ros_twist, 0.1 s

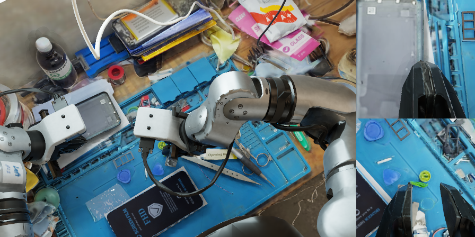R 260 -48 41, 27 32 -91, 77 -63 1, 28. L 347 87 30, -2 -57 -82, -100 6 -2, 1. Camera 104 23 697, 27 -16 -95, -51 -86 0

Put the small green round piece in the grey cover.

right_twist: {linear: {x: 0.011, y: -0.001, z: 0.003}, angular: {x: 0.00, y: -0.05, z: -0.01}}
right_gripper: {position: 0.027}
left_twist: {linear: {x: -0.002, y: -0.003, z: -0.004}, angular: {x: 0.00, y: 0.00, z: 0.00}}
left_gripper: {position: 0.000}
